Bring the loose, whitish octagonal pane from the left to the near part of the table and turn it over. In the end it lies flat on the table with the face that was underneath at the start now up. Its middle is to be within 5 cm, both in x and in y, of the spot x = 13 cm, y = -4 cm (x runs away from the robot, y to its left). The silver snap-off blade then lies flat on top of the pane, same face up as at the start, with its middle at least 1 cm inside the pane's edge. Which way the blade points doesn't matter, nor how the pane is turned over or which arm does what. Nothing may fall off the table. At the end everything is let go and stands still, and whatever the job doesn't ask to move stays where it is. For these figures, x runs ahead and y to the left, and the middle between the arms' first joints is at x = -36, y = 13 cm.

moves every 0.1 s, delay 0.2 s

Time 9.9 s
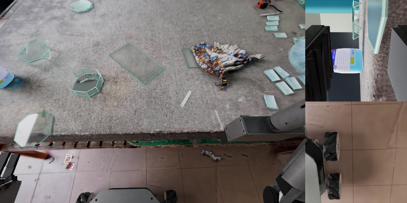C561 R572618280501600503600499501072e579600238 L367639272498500600501600500031e320598168

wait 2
L500502505
L500504511
L500505513
L500505513
L501505513
L501502508
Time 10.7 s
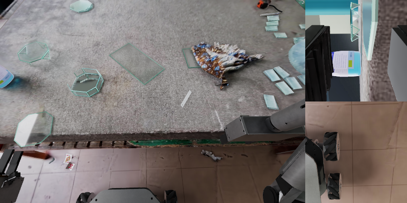C561 R572618280501600503600499501072e579600238 L367642277498500600499600500031e321599171

L500500508
L500500512
L500500513
L500500511
L500500510
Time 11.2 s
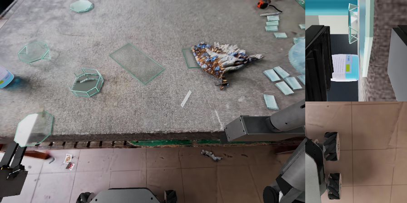C561 R572618280501600503600499501072e579600238 L367643282498500600500600500031e321601174

L500500509
L500500507
L500499506
L500499506
L500500504
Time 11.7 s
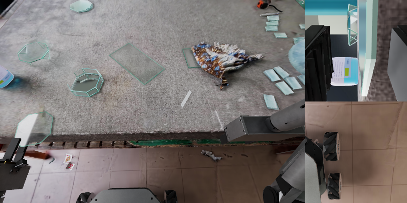C561 R572618280501600503600499501072e579600238 L367643286498500600500600500031e322602177

L501500502500500500469
L500500501500500500469
L500500500500500500495
hold
hold
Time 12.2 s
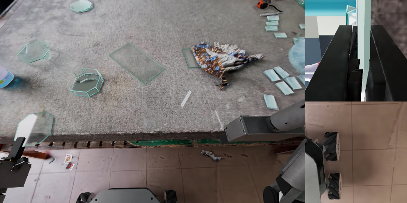C561 R572618280501600503600499501072e579600238 L368643288498501600500600499003e322602178

hold
L500494500
L500488500
L499486500
L499486500
L500492500
hold
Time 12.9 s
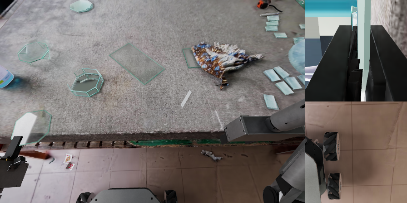C561 R572618280501600503600499501072e579600238 L368637288499501600500600499003e320601177

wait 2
Le500500500
L502499501e501501501
L504497502500500503498e501501503
L506495503501500505499e501501504
L509493505501501505499e502502505
